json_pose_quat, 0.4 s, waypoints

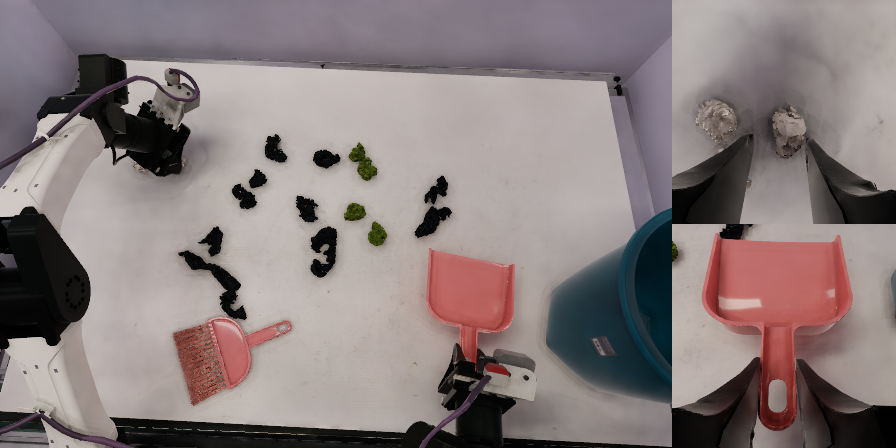R 191 -199 88, 92 -15 -36, -17 -99 0, 25. L 527 333 24, 37 -26 -89, -58 -81 0, 40. Camera 147 2 763, 34 1 -94, 4 -100 1
{"right": {"position": [0.191, -0.199, 0.088], "rotation": [0.046, 0.822, -0.069, 0.564], "gripper": 0.025}, "left": {"position": [0.527, 0.333, 0.024], "rotation": [0.068, 0.926, -0.299, 0.219], "gripper": 0.040}}

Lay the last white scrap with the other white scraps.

{"right": {"gripper": 0.000}, "left": {"position": [0.521, 0.337, 0.073], "rotation": [0.071, 0.927, -0.298, 0.217], "gripper": 0.065}}
